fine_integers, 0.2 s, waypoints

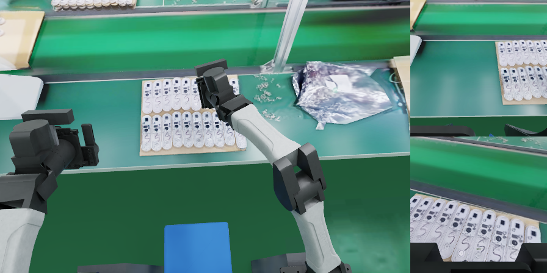R 572 -36 91, 77 24 -59, 28 -96 -1, 32. L 333 302 242, 75 -2 -66, -2 -100 0, 73. Camera 41 -3 916, 42 -1 -91, -5 -100 -1
57192,-3603,9075,-26546,-3700,-13480,3239,33271,30160,24179,28541,-264,12843,7338

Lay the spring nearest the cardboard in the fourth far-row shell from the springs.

57212,-3611,8726,-26635,-3739,-13396,3388,33270,30160,24176,28547,-262,12826,7338
